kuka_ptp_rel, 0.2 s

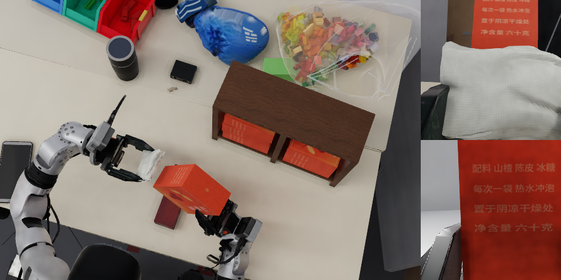R joints -13 -17 -3 -7 72 -3 65, 250 -104 241, 21 53 82, 98 -18 -13, 49. L joints -61 49 -13 5 -68 39 -67, 279 27 278, -8 -99 10, -99 9 13, 55. Camera 42 -174 1392, 28 8 -96, 30 -95 0

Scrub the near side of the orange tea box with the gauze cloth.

R: PTP_REL {A1 0.02, A2 0.21, A3 0.19, A4 -0.05, A5 -0.24, A6 -0.13, A7 -0.11}
R: GRIP(6.5)
L: PTP_REL {A1 -0.42, A2 -2.24, A3 0.15, A4 0.56, A5 -0.83, A6 -0.22, A7 0.85}
L: GRIP(14.6)
